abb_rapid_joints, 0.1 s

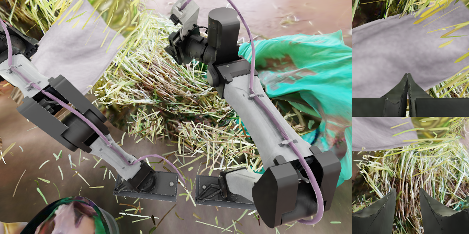R joints 20 74 64 0 -35 -15, 354 80 442, 57 81 -15, 82 -55 15, 31. L joints 57 108 98 -7 34 -13, 378 548 418, 90 37 -24, 44 -81 38, 0. Camera -85 2 842, 45 8 -89, 10 -99 -4
T_ROB_R: MoveAbsJ [20.0,74.3,64.0,-0.2,-34.5,-14.5], vmax, fine, tool0;
T_ROB_R: g_MoveTo 31.0;
T_ROB_L: MoveAbsJ [57.4,107.8,97.6,-7.0,33.8,-13.2], vmax, fine, tool0;
T_ROB_L: g_MoveTo 0.0;

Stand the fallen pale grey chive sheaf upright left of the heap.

T_ROB_R: g_MoveTo 30.6;
T_ROB_L: MoveAbsJ [58.7,118.7,107.2,-4.6,37.2,-15.5], vmax, fine, tool0;
